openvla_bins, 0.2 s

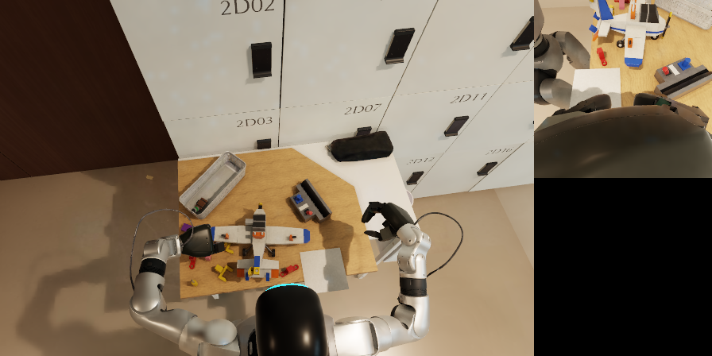R 275 134 968, -76 36 54, -8 -88 47, 23, tips -29 68 130, -28 98 125, -56 43 54. L -181 200 1039, 2 16 99, 100 4 -3, 35, tips 8 62 131, 5 104 133, 43 42 58. Camera 1115, 0 -47 -88

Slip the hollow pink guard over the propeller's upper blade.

128 128 128 128 128 128 78 128 128 128 128 128 128 128 128 128 125 143 134 128 128 128 88 128 128 128 128 128 128 128 128 128
